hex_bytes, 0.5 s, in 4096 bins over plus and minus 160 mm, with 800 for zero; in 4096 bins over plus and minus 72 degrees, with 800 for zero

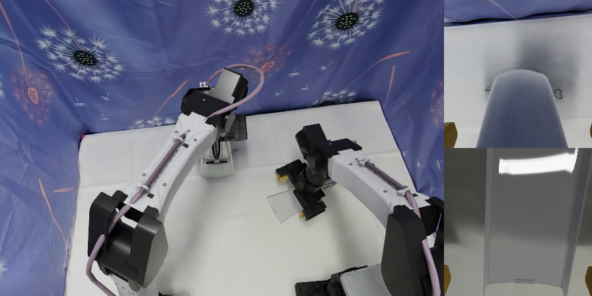R 191 758 225, -18 98 -7, 45 2 -89, 93. L -21 641 363, -4 92 40, 100 1 8, 93. Camera 796, 0 90 44, 100 1 0

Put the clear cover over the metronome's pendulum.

8028048988018048050F980C80878B7FF8087FF007
